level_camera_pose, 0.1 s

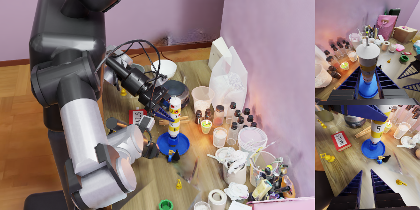R -27 1025 888, 28 74 62, 91 0 -41, 26. L 65 951 984, 78 37 -51, -54 -2 -84, 40. Camera 1110, 0 67 74, 100 0 0
R493756472528574562591500459026 L516738496578537449446498416040

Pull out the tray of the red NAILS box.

R493756472528574562591500459027 L516739496577537448445499417000
